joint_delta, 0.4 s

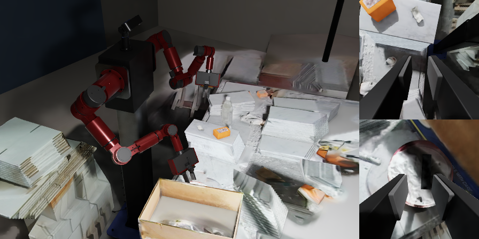R joints 136 -84 29 78 11 -94 -98, 492 -339 113, 46 -25 -85, -48 -88 0, 32. L joints -123 -108 108 -114 -22 138 42, 397 249 270, 3 -38 -93, -100 -9 1, 22. Camera 869 -1536 1344, -28 78 -56, 94 34 0

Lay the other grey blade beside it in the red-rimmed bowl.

R454397356447508530618499 L500500500500500500500501
